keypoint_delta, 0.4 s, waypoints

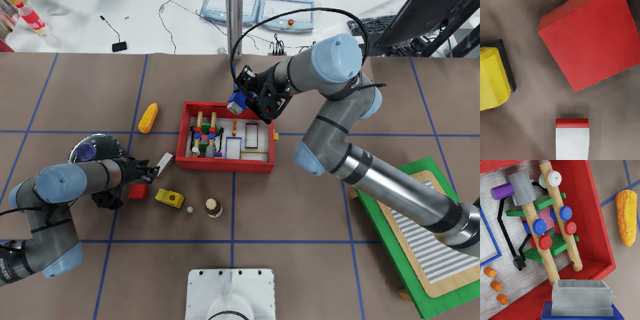R 18 534 403, -51 79 34, -72 -61 33, 50. L -287 713 250, 24 87 43, -87 -1 49, 42. Camera 788, 1 93 36, 100 -1 0

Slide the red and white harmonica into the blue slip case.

R500500500472476513529524487 L491531484497500503505500498
